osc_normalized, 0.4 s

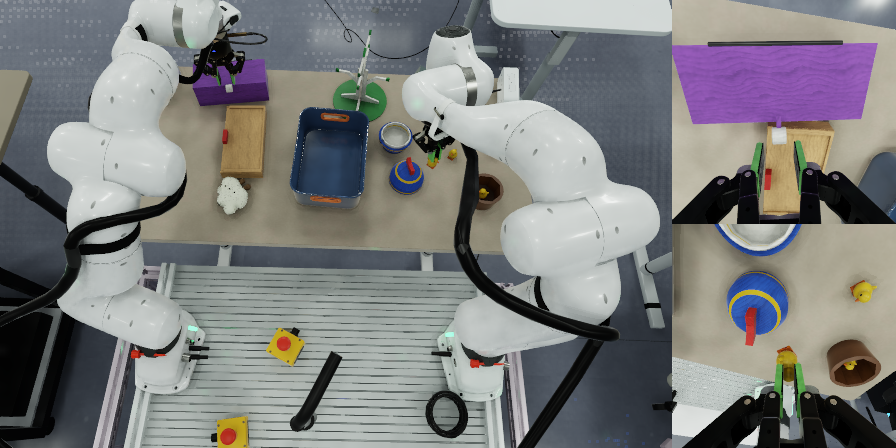R 445 -283 142, -23 -9 -97, 37 -93 -1, 15. L 679 298 132, 0 0 -100, 13 -99 0, 36. Camera -184 -23 1149, 39 0 -92, 3 -100 2

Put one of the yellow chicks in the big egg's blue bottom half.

[0.448, 0.329, -0.002, -0.014, -0.004, -0.143, 1.00, 0.000, 0.000, 0.000, 0.000, 0.000, 0.000, 0.21]
